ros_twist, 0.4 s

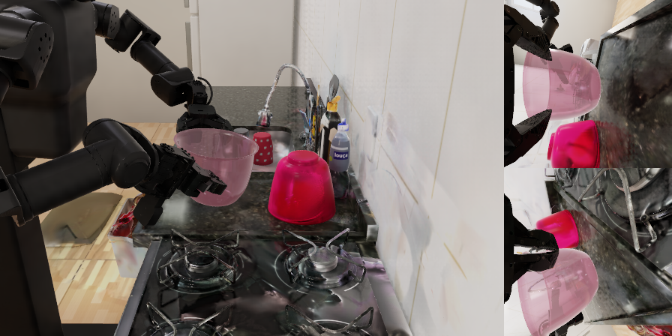R 376 -73 248, 45 74 -50, -69 64 34, 0. L 332 108 271, 25 -91 -32, 95 30 -12, 95. Camera 457 -1094 747, -1 91 -41, 100 1 0

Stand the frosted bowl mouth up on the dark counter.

right_twist: {linear: {x: 0.005, y: 0.003, z: -0.012}, angular: {x: 0.00, y: -0.02, z: -0.01}}
right_gripper: {position: 0.000}
left_twist: {linear: {x: 0.002, y: 0.004, z: -0.013}, angular: {x: 0.07, y: -0.15, z: 0.00}}
left_gripper: {position: 0.095}
